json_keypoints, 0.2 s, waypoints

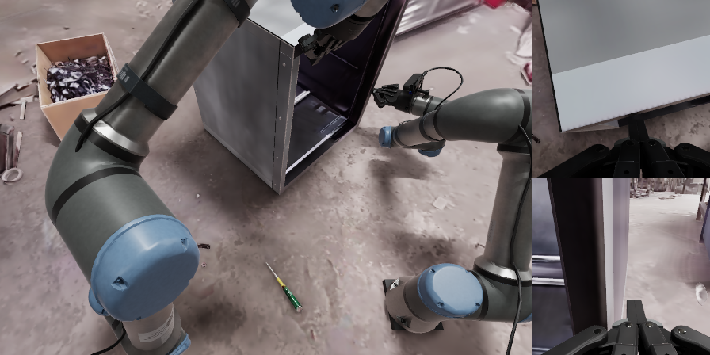R 720 -347 170, 64 73 -24, 75 -66 1, 0. L 385 -53 553, 38 23 -89, 51 -86 0, 1. Camera -143 47 938, 53 -1 -85, 0 -100 1
{"right": {"points": [642.5, -434.5, 198.8, 712.2, -340.6, 169.9, 727.4, -354.0, 170.2]}, "left": {"points": [339.1, -79.8, 660.7, 390.6, -61.6, 553.4, 379.9, -43.5, 553.4]}}

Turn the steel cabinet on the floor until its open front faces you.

{"right": {"points": [641.6, -433.6, 198.6, 711.2, -339.7, 169.8, 726.3, -352.9, 170.1]}, "left": {"points": [341.3, -77.7, 660.5, 392.6, -59.2, 553.2, 382.2, -41.5, 553.2]}}
